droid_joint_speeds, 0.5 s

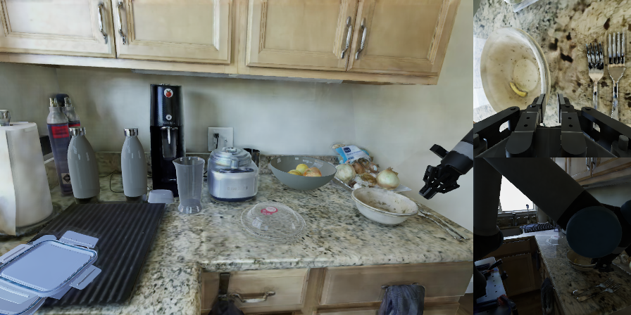R joints -234 -66 108 -116 -63 -34, 497 -261 107, 23 45 -86, -34 -80 -50, 17. Camera 106 666 431, 87 -41 -29, -41 -91 5

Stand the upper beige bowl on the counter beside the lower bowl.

[0.00, 0.01, -0.01, 0.01, 0.00, 0.00, 0.80]
